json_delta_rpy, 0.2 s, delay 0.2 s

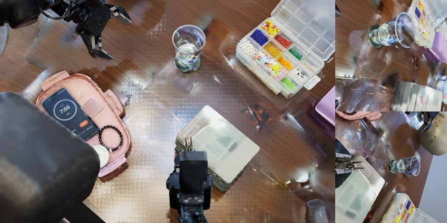R 308 -91 166, 66 49 -58, 59 -81 -1, 16. L 471 223 104, 20 -75 -63, -97 -26 0, 106. Camera 93 -199 1027, 30 22 -93, 60 -80 0

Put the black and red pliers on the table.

{"right": {"position": {"x": -15.8, "y": -2.4, "z": -21.3}, "rotation": {"roll": -0.2, "pitch": 0.3, "yaw": 4.4}, "grip": 0.00}, "left": {"position": {"x": -19.3, "y": 20.0, "z": -3.2}, "rotation": {"roll": 2.5, "pitch": 0.4, "yaw": -4.2}}}
